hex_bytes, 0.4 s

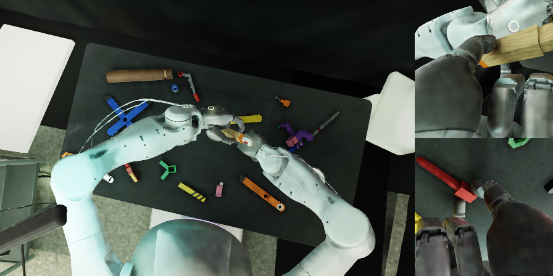R 149 1275 23, 7 100 5, 56 0 -83, 20, tips -47 -82 197, -44 -108 196, -27 -79 96, -7 -82 91, 12 -87 82. L 94 1073 47, 54 64 -55, 50 28 82, 15, tips -46 84 191, -49 112 194, -26 78 96, -7 82 92, 11 86 82. Camera 1287, 0 100 4, 100 0 0

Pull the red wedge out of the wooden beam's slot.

76A8216538E37338C38F87DA84A81D7E07A781E800800800800800800800800800800800800800800800FFF800800800800800800800800800800800800800800800
